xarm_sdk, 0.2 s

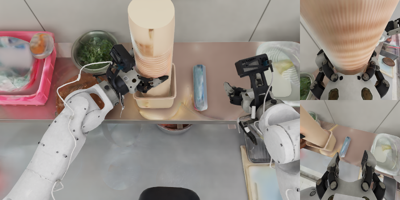R 474 -206 656, 80 25 -54, 29 -96 0, 71. L 539 26 650, 62 -78 -1, -78 -62 0, 106. Camera 144 0 1324, 38 5 -92, 3 -100 -5
right.set_servo_cartesian([473.7, -205.5, 656.1, -179.9, -57.1, 17.0])
right.set_gripper_position(503)
left.set_servo_cartesian([539.0, 26.4, 649.7, 168.4, -89.6, -39.9])
left.set_gripper_position(749)

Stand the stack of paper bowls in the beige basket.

right.set_servo_cartesian([473.7, -205.3, 656.1, -179.9, -57.1, 17.0])
right.set_gripper_position(508)
left.set_servo_cartesian([539.1, 27.3, 647.9, 167.7, -89.7, -39.1])
left.set_gripper_position(466)
